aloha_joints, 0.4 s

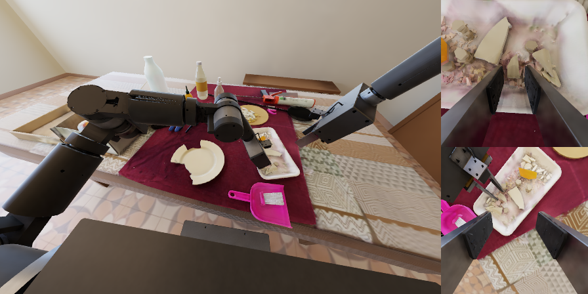R joints 54 73 114 78 -14 59 -42, 468 -216 159, 19 28 -94, 82 -57 0, 56. L joints -21 106 13 -67 -111 49 -10, 470 -115 28, 17 -51 -84, -95 -32 0, 25. Torso joints 398. Base. Head 9 49. Camera 148 13 438, 65 9 -75, 14 -99 0
[-0.375, 1.850, 0.222, -1.173, -1.938, 0.861, -0.175, 0.29, 0.948, 1.280, 1.984, 1.354, -0.242, 1.036, -0.729, 0.65, 0.398, 0.000, 0.000, 0.000, 0.149, 0.849]

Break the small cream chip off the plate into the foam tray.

[-0.467, 1.775, 0.142, -1.240, -1.978, 0.940, -0.186, 0.65, 0.948, 1.280, 1.984, 1.354, -0.242, 1.036, -0.729, 0.65, 0.398, 0.000, 0.000, 0.000, 0.148, 0.847]
